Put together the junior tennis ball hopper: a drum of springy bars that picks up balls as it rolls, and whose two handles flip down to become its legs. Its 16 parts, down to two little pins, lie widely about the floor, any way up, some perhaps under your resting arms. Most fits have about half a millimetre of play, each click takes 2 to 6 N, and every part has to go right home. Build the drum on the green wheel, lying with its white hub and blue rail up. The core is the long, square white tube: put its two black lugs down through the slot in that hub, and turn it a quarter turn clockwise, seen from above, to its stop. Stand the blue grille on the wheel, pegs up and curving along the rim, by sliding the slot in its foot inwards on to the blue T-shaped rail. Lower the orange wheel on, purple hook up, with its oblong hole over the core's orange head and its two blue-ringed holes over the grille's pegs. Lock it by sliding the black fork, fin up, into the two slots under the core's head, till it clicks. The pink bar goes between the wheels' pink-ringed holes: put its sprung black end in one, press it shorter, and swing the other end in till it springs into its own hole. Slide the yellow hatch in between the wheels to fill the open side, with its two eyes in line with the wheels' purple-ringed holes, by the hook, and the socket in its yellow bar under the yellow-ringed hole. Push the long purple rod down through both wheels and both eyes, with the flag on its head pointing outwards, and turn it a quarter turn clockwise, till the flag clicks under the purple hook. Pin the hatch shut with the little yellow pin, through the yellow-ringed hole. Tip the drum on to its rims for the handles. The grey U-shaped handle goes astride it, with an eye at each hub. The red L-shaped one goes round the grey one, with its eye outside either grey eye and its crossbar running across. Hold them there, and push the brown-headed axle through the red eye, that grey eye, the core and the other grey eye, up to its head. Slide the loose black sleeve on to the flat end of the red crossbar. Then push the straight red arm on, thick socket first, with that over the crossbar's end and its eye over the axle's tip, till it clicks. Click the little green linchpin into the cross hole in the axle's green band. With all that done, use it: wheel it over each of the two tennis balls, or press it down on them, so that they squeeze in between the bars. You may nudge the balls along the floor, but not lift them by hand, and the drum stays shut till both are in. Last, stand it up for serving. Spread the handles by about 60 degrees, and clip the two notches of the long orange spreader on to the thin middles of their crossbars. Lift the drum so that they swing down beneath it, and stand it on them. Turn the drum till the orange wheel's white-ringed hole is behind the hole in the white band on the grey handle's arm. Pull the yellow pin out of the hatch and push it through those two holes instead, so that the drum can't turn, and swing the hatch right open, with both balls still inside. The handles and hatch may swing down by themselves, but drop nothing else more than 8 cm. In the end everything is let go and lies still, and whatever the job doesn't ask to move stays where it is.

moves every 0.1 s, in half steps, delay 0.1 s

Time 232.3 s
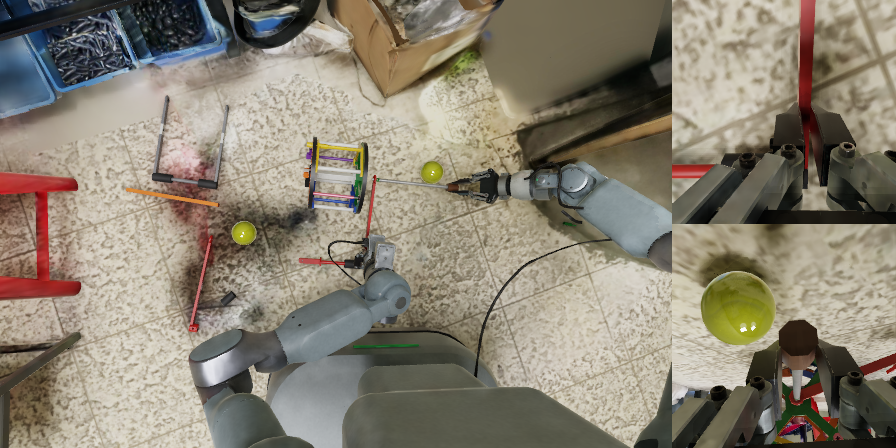C584 R604756289429570505493499400022e663629233 L546770246501596528600501493007e466674191

R490498501
hold
hold
hold
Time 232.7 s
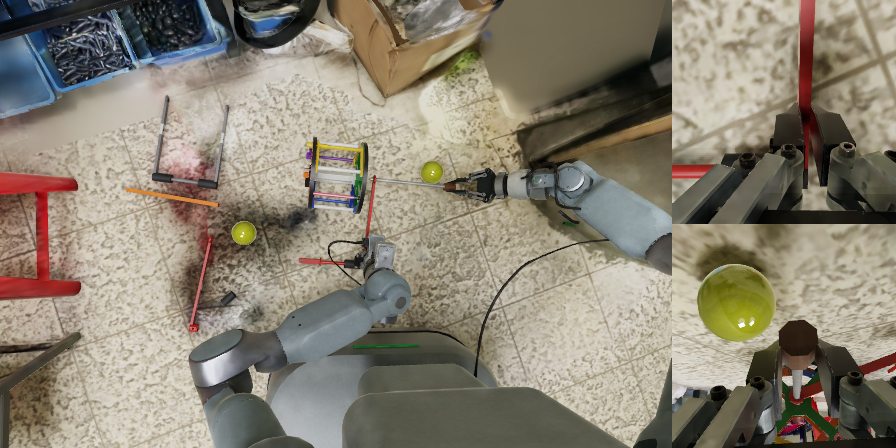C584 R602756290429570505493499400022e664630232 L546770246501596528600501493007e466674191

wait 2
L500504502504500500494
L500510504506500498494
L502510498504500498514
L496506496500500500513
L496504494500500502510
